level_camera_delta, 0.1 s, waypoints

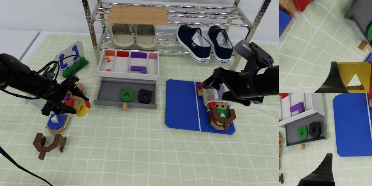R 218 364 321, -34 79 50, 86 48 -17, 65. L -184 470 345, 54 82 19, 65 -55 53, 51. Camera 579, 2 77 64, 100 -2 0

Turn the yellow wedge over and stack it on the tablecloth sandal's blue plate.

R574511465521486452501 L448517501517534538459
